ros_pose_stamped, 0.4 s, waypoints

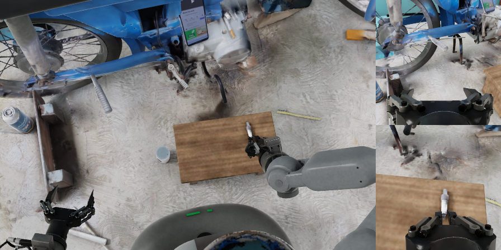R 412 -202 187, 57 7 -82, 13 -99 1, 11. L 294 340 381, 79 -20 -59, -26 -96 -3, 97. Camera 116 55 1483, 27 -4 -96, -14 -99 0
right_pose: {position: {x: 0.4121, y: -0.2025, z: 0.1872}, orientation: {x: -0.951, y: -0.064, z: -0.303, w: 0.017}}
right_gripper: {position: 0.0111}
left_pose: {position: {x: 0.2943, y: 0.3401, z: 0.3813}, orientation: {x: 0.882, y: -0.125, z: 0.452, w: 0.048}}
left_gripper: {position: 0.0966}

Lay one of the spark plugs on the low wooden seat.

right_pose: {position: {x: 0.4010, y: -0.2033, z: 0.2103}, orientation: {x: -0.950, y: -0.064, z: -0.304, w: 0.018}}
right_gripper: {position: 0.0236}
